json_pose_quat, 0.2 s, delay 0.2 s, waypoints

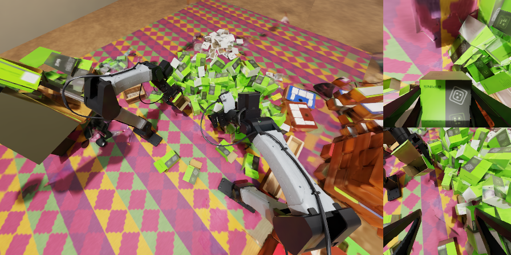R 249 -20 231, 32 68 -66, 90 -44 -2, 98. L 247 220 149, 18 -56 -81, 93 -17 32, 68. Camera -87 -83 711, 37 24 -90, 54 -84 0
{"right": {"position": [0.249, -0.020, 0.231], "rotation": [0.228, -0.775, -0.477, -0.346], "gripper": 0.098}, "left": {"position": [0.247, 0.220, 0.149], "rotation": [0.291, 0.758, 0.574, -0.103], "gripper": 0.068}}

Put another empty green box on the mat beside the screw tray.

{"right": {"position": [0.244, -0.178, 0.181], "rotation": [0.079, -0.938, -0.291, -0.171]}, "left": {"position": [0.211, 0.351, 0.129], "rotation": [0.141, 0.863, 0.475, 0.098], "gripper": 0.066}}
